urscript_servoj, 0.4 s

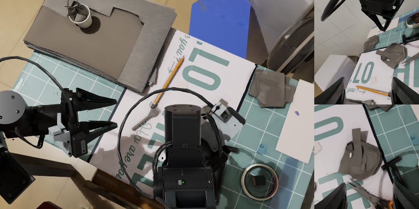R joints 44 111 93 -46 23 38, 379 -28 146, 56 1 -83, 2 -100 0, 50. L joints -24 50 14 25 15 42, 271 143 185, 76 -62 -19, -58 -53 -62, 49. Camera 239 -16 826, 17 16 -97, 69 -73 0
servoj([0.7728, 1.9384, 1.6275, -0.8034, 0.3969, 0.6684]) # right
rq_move(124) # right
servoj([-0.4133, 0.8653, 0.2408, 0.4297, 0.2657, 0.7339]) # left
rq_move(127) # left

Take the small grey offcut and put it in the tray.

halt
